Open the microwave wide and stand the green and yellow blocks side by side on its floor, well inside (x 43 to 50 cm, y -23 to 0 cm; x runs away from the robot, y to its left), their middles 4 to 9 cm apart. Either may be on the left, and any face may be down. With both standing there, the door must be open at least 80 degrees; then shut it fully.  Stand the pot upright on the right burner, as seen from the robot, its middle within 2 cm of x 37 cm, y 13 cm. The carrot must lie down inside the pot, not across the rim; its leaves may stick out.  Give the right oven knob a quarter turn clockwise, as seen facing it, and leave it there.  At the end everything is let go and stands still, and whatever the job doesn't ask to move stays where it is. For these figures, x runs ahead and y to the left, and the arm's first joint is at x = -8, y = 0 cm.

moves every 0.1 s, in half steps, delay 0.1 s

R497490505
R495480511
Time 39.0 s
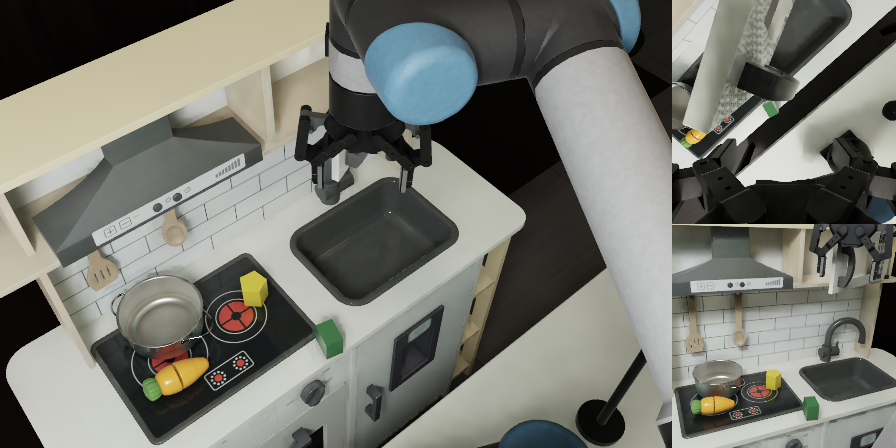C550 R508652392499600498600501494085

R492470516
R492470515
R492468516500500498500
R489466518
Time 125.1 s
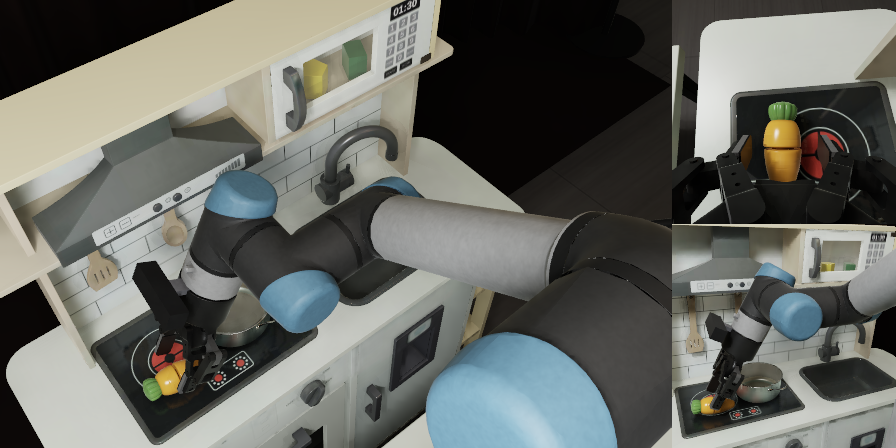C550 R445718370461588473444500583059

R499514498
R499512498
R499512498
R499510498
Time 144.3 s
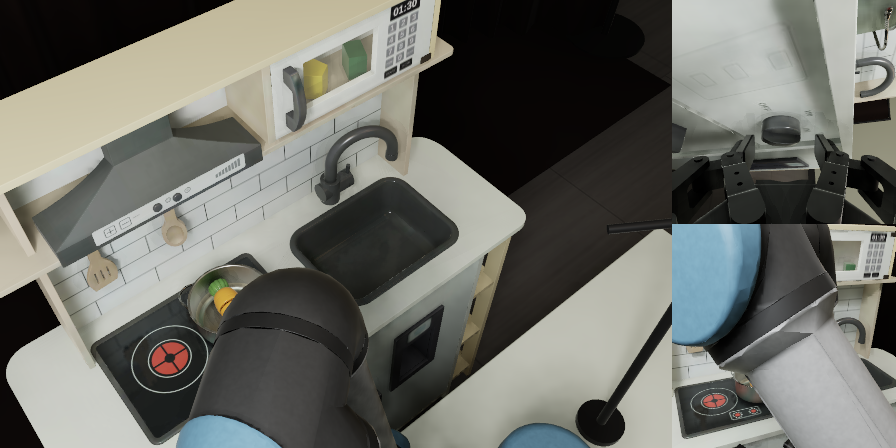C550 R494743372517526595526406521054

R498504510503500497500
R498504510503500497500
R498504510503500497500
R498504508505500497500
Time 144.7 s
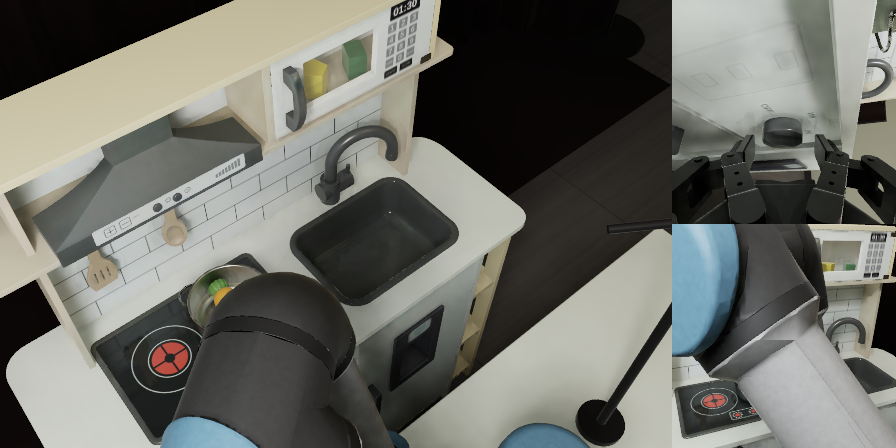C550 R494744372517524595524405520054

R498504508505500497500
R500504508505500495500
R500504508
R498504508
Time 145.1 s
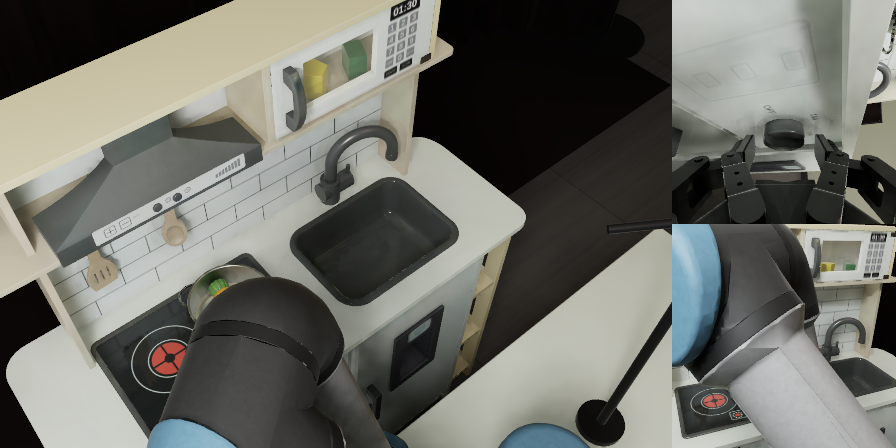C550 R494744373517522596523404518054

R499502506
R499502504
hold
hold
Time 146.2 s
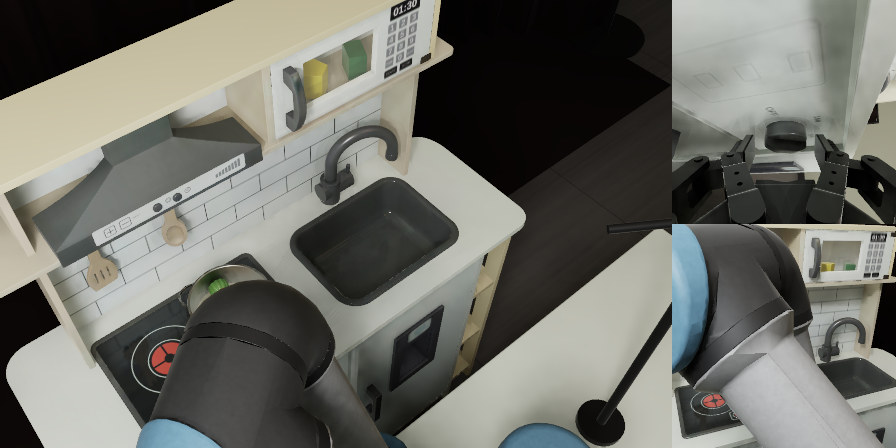C550 R494745374518521596522404517054

R501498504500498500489
R501498504500500500489
R501500502500500502490
R500500502498500501491
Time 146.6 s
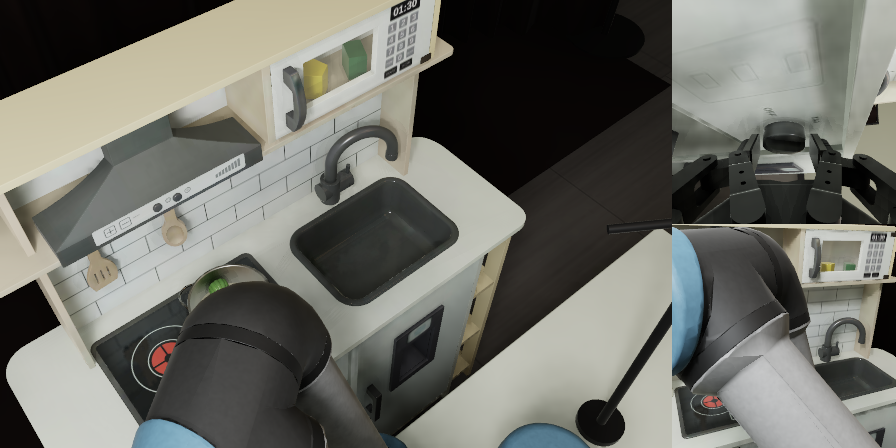C550 R494744374517521596522404517043

R500500500497500503493
R500500500497500503493
R500500500497500503493
R500500500497500505493
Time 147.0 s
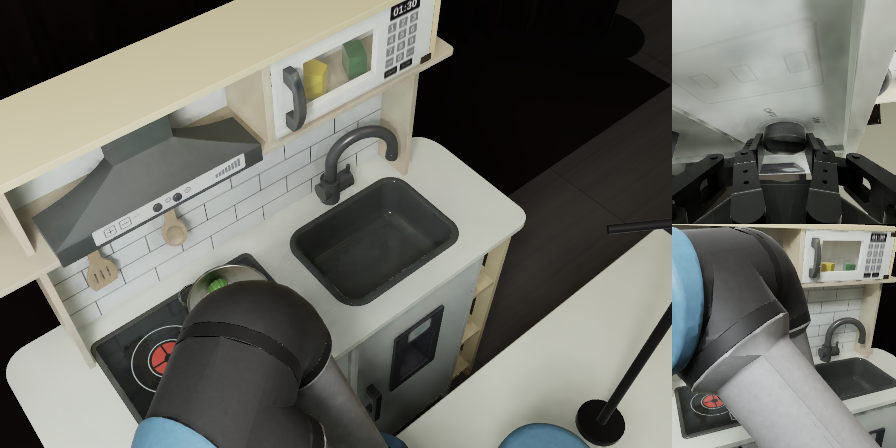C550 R494745374517522596523404518036

R500498498494502507493
R500498498491502510493
R500498498489502512490
R500500498486502515490
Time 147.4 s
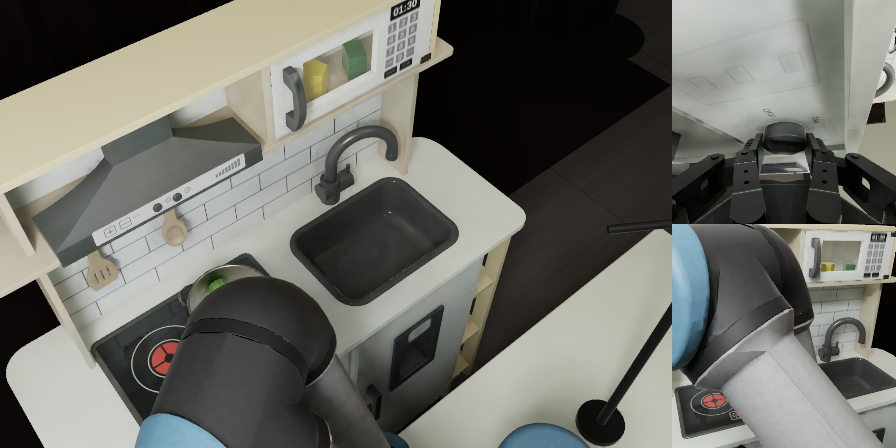C550 R494745374517525595526406520036

R500500498483504518490
R500500498480504522490
R500500498480504524490
R500498498477504527490
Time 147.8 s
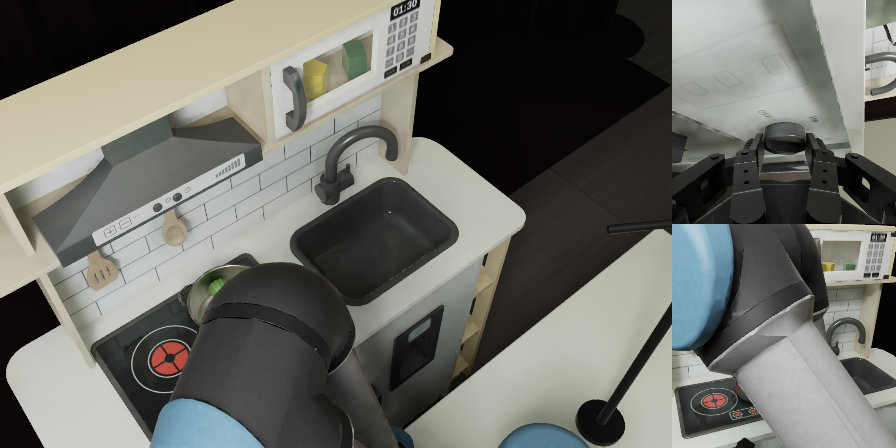C550 R494745374516533593533409527036

R499498498474504529490
R499498498472504530490
R499498498472504530490
R499498498472504530490
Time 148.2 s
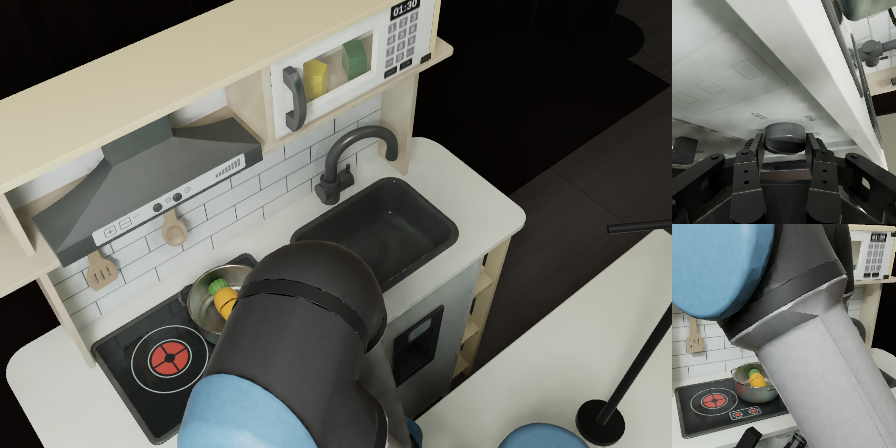C550 R494745374513545588544417536036

R499498498471504532490
R499498498471504532490
R499498498471504532490
R500498498472504530490
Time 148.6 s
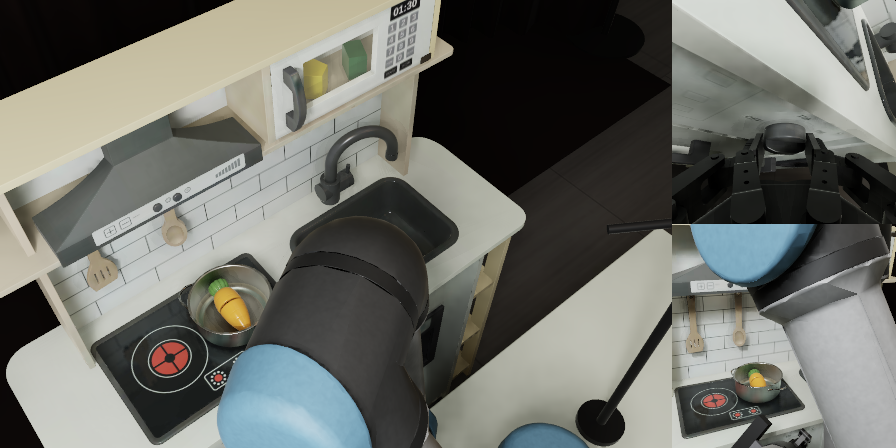C550 R493745374508557582554428544036

R500498498472504530490
R500498498472504528490
R500498498475504527490
R500498498478504523490
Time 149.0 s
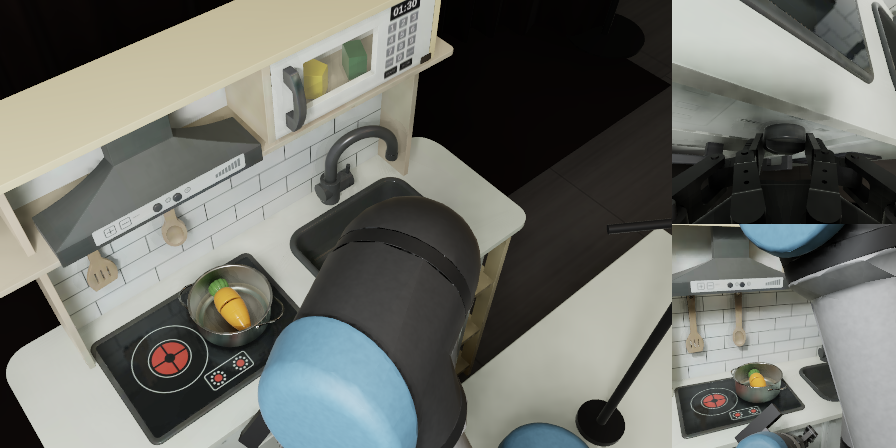C550 R493745374502567575563441551036

R500498498481502520490
R500498498488502514490
R500496498492502508490
R500496498497502505517
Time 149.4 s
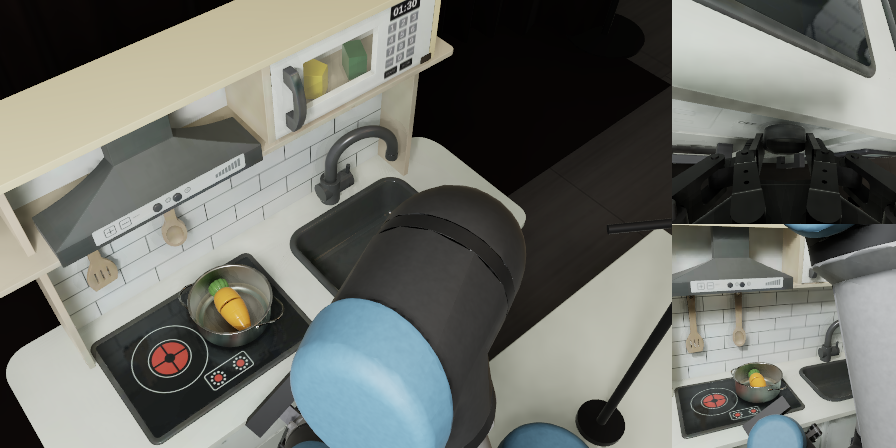C550 R493745374497572570567450554036

R500496498497500503517
R500498498500500502517
R500498498500500502517
R500498498500500500510
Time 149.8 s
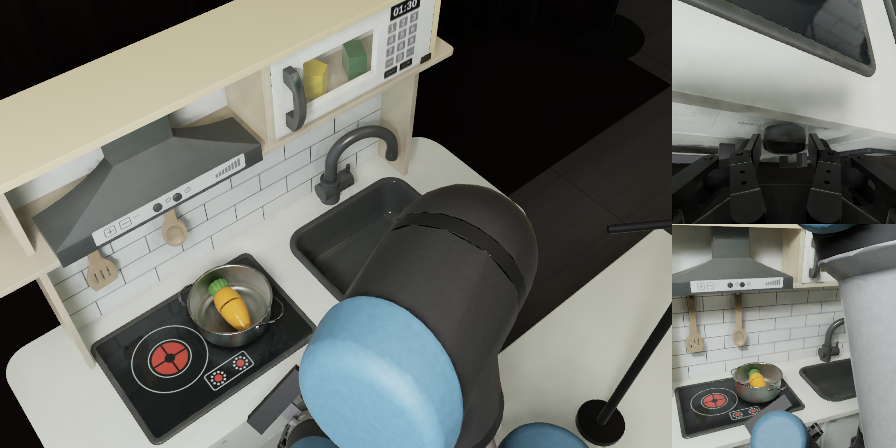C550 R493745374497572569568451555053

hold
hold
hold
hold
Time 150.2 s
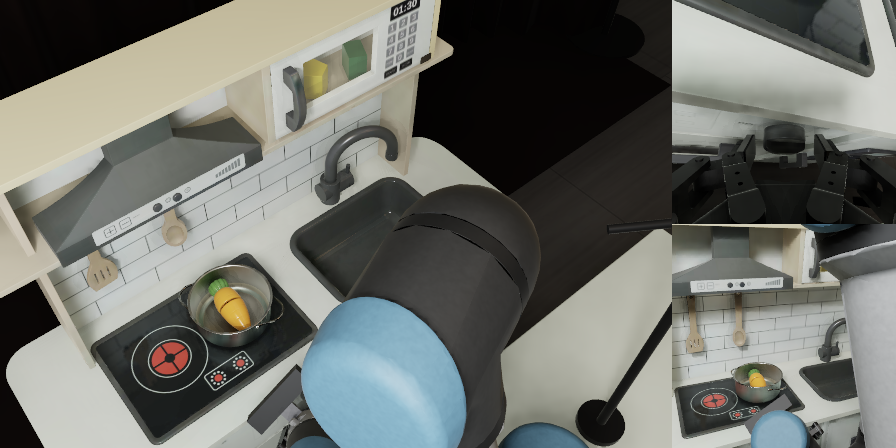C550 R493745374497572569568451555053

hold
hold
hold
R500500500508500494500
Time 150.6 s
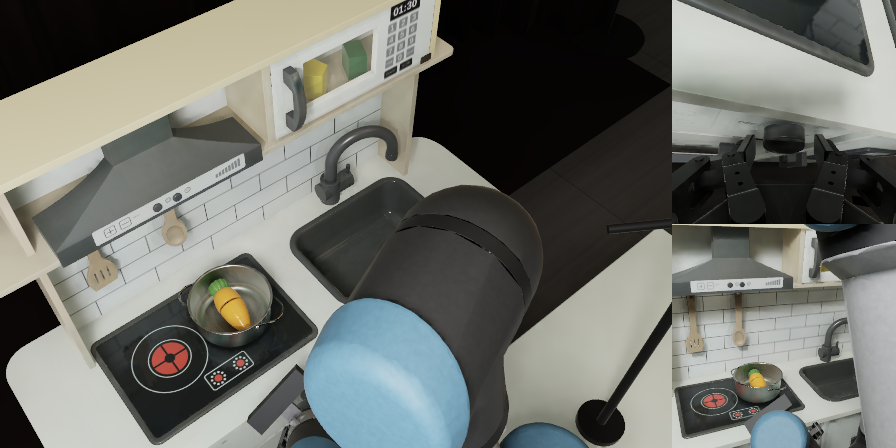C550 R493745374497573569568451555053

R500500502516498485500
R501500502527498474500
R500500502535496466500
R500500502541494459500
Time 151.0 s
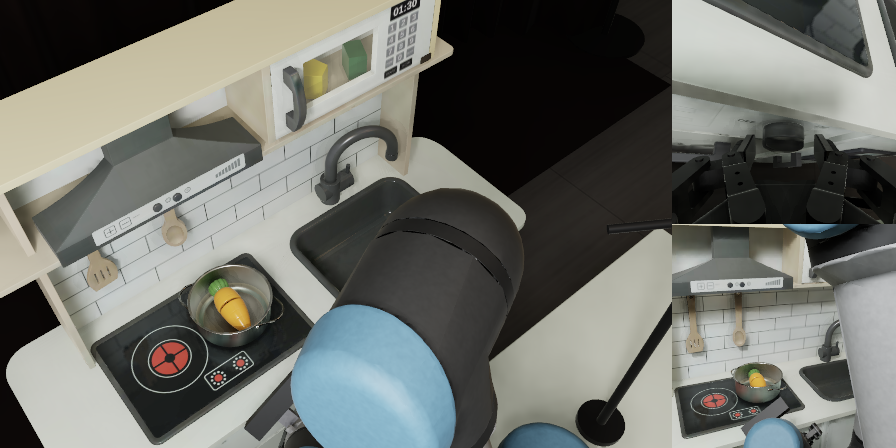C550 R494744374502567574564442551053

R500500502544494455500
R498500501545494454500
R498500501545492452500
R498502501545492452500
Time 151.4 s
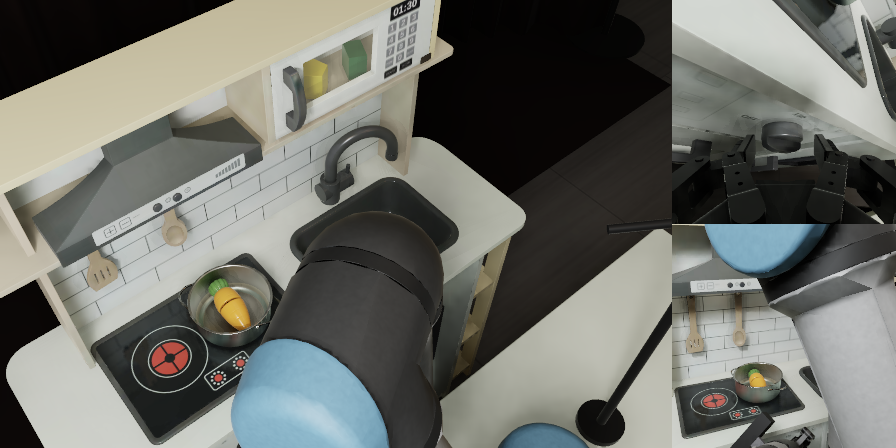C550 R494744374511551585550423540053

R498502500545492454500
R498502500540492456500
R498502500536494462500
R498502500529494468500
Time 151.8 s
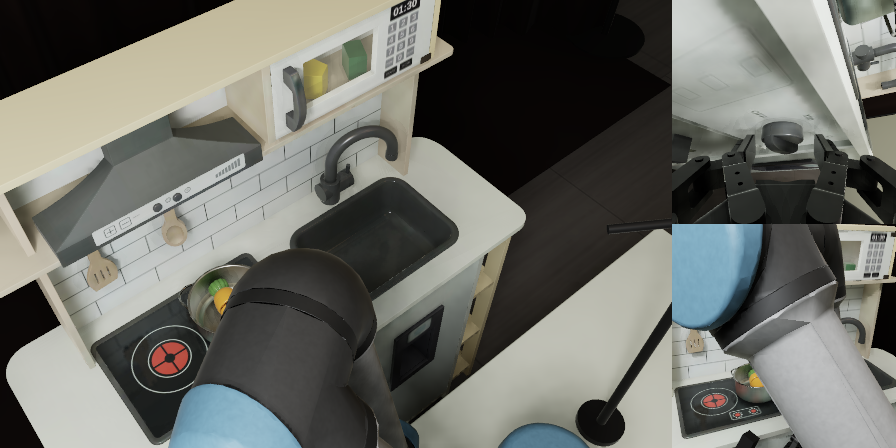C550 R494744374516533593533409526053

R500502500523496473500
R500502500515498481500
R500502500509498488500
R500502500506500493500
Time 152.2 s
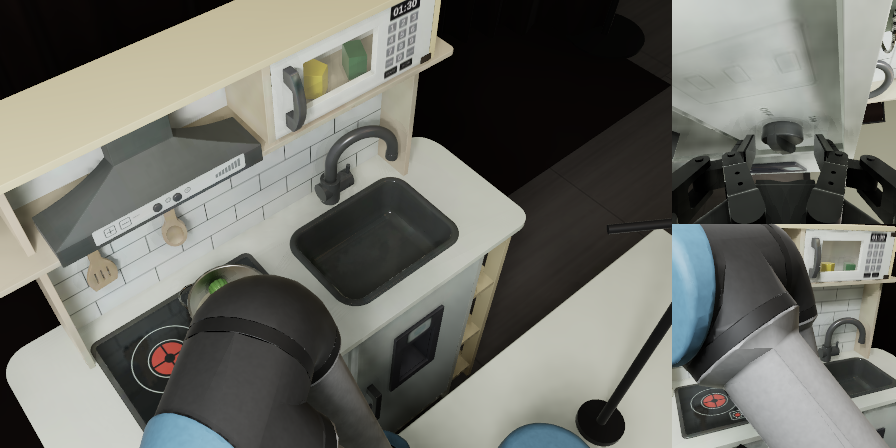C550 R494744374517522596523404518053

hold
hold
R500504502
R500504502
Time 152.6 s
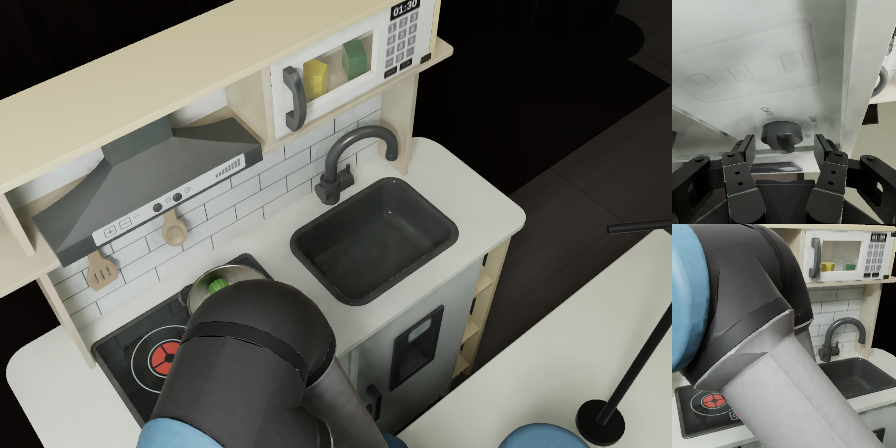C550 R494744374518521596522404517053

hold
hold
hold
hold
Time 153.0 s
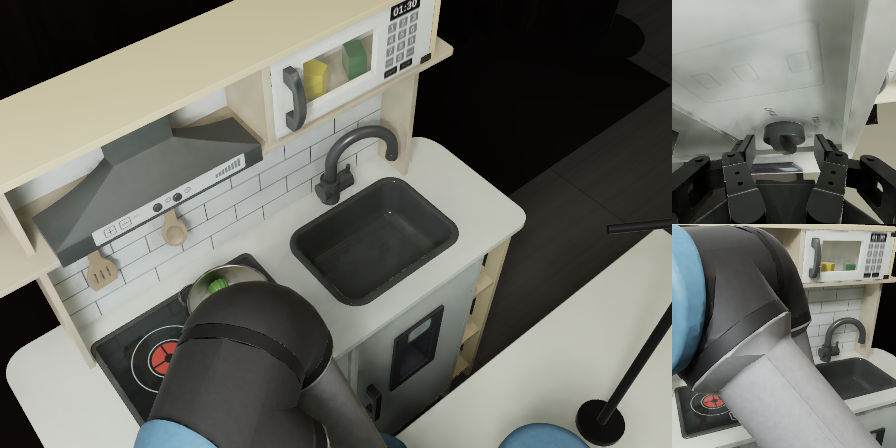C550 R494744374518521596521404517053

hold
hold
R500500500498500501490
R500502500498500501490
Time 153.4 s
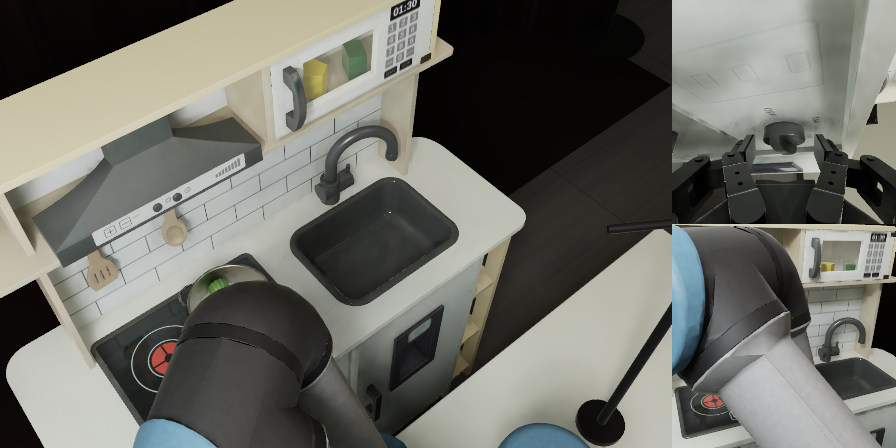C550 R494744374518521596521404517053

R500500500498500501490
hold
R500498500500500502491
R500498500500500502493
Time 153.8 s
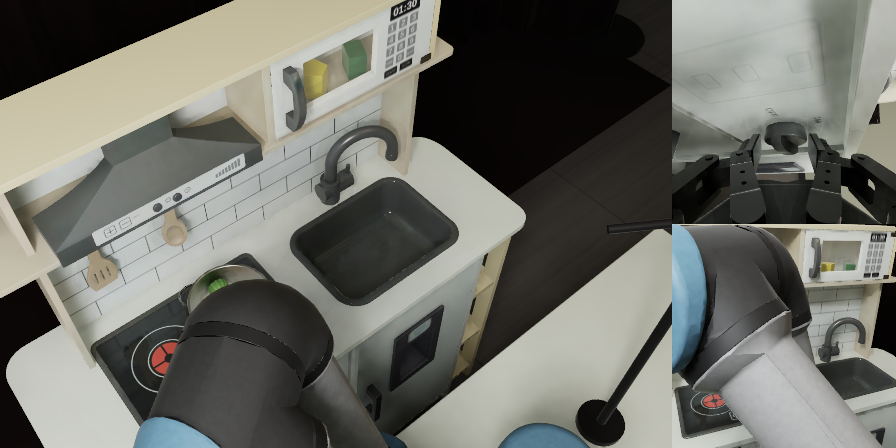C550 R494745374518522596522404518043

R500500500499500504493
R500500500497500503493
R500500500497500505493
R500498494495500505493
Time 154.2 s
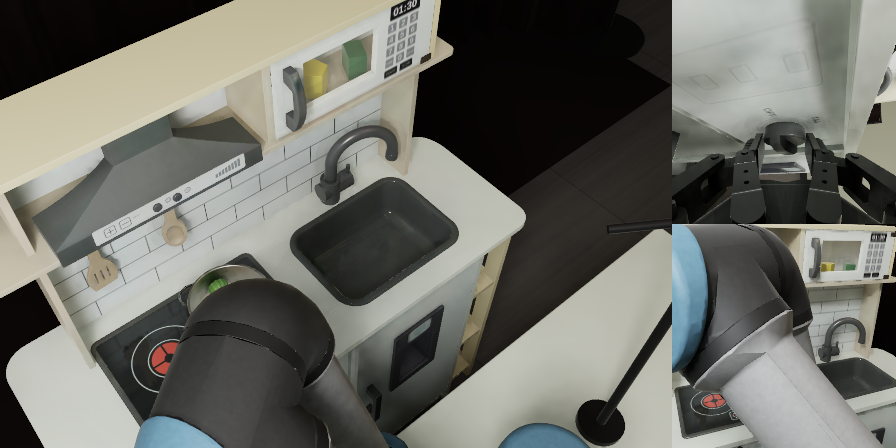C550 R494745374517523596523404518036

R500500494492502508493
R500500494489502512490
R500500500500500500490
hold
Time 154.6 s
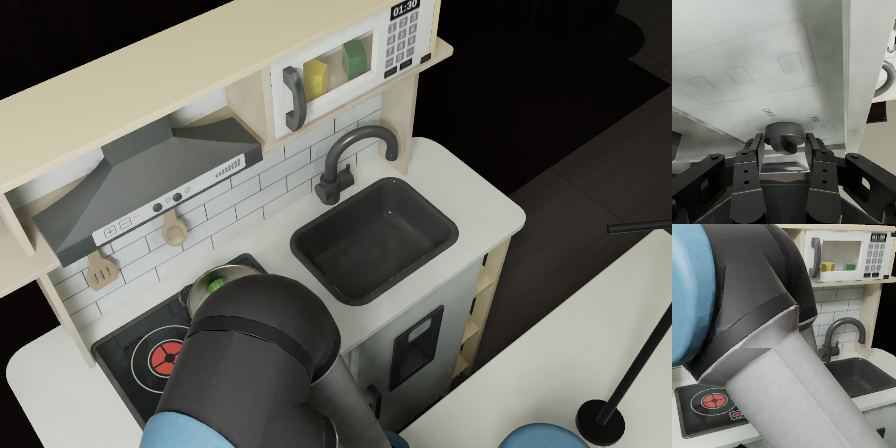C550 R494745374517526595526406521036

R500500502
R503510503
R503510503
R503510503
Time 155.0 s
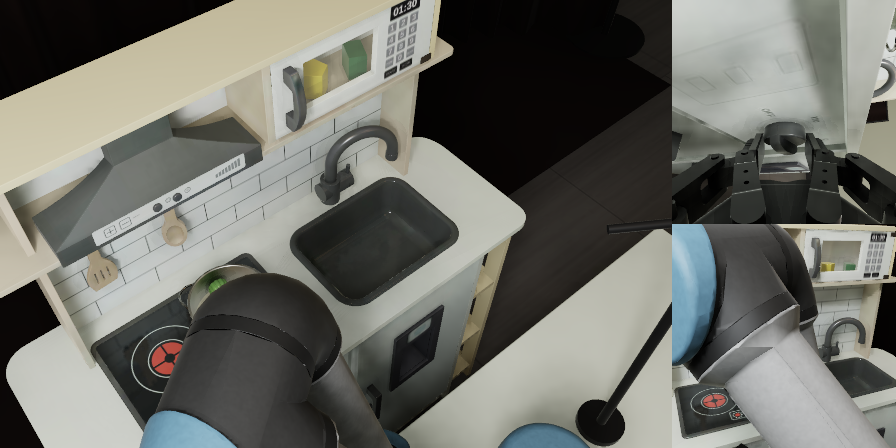C550 R494745374517525595525405520036

R503508503
R503508503
R503508503496500501490
R503508503493502504490
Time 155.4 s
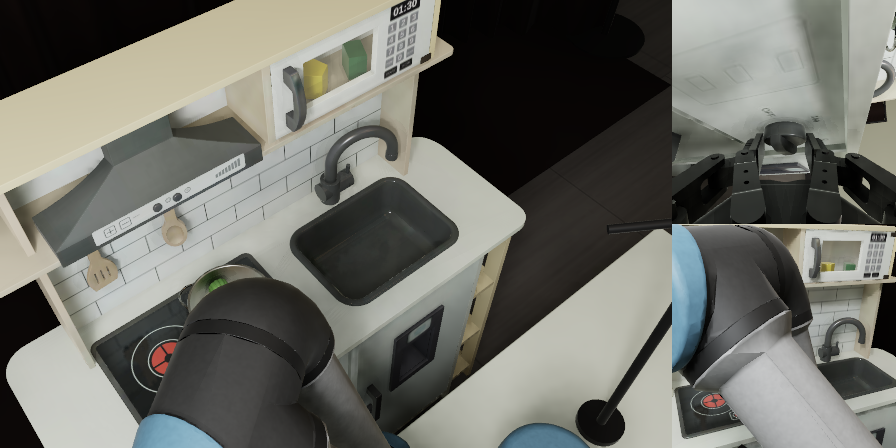C550 R494745374517524596526405519036

R503508503487502511490
R501508502484504515490
R501508502481504518490
R501508502478504521490
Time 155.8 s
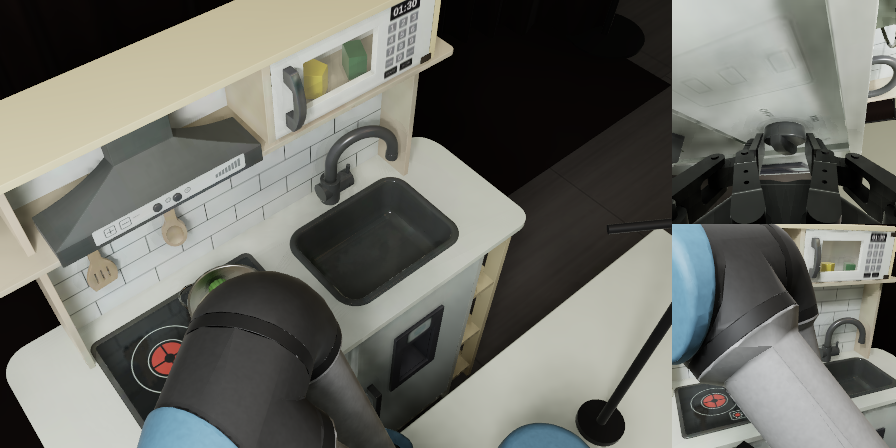C550 R494745374516530594531408524036

R501508502475504525490
R501508502473506526490
R501508502470506528490
R501508502470506528490
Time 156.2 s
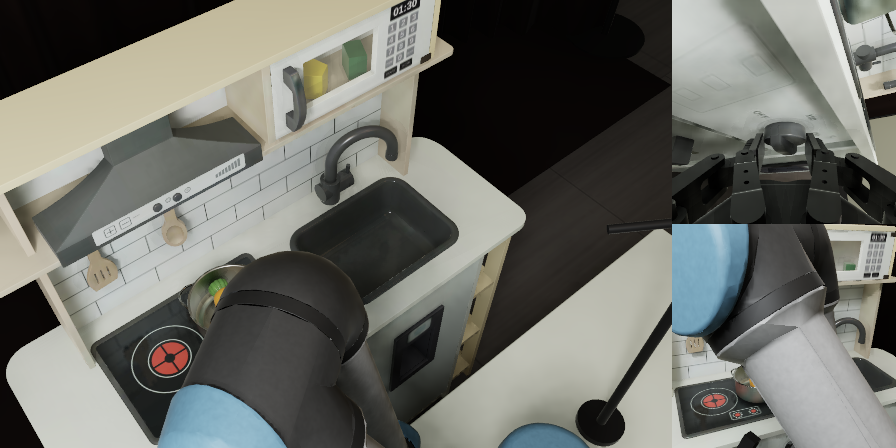C550 R494745374513541590541415532036

R501508502470506528490
R501508502470504528490
R501508502470504530490
R501506502470504530490
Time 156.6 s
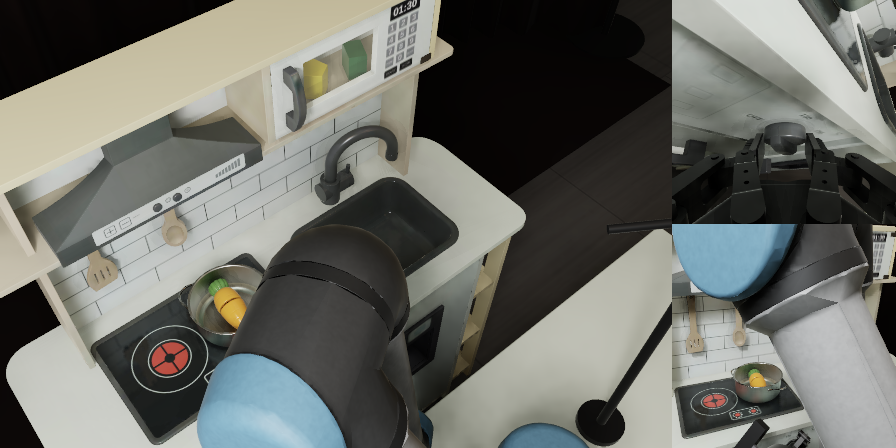C550 R494745374509553584552425541036

R501506502470504528490
R501506502470504528490
R501506502473504526490
R501506502473504524490
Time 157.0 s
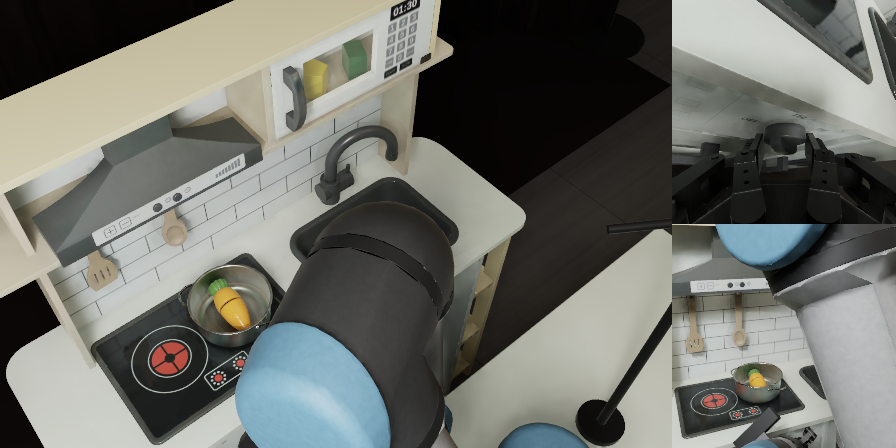C550 R493745374503564577561438549036

R501506502479502519490
R503506503482502516490
R503506503487502511490
R503504503490502506490
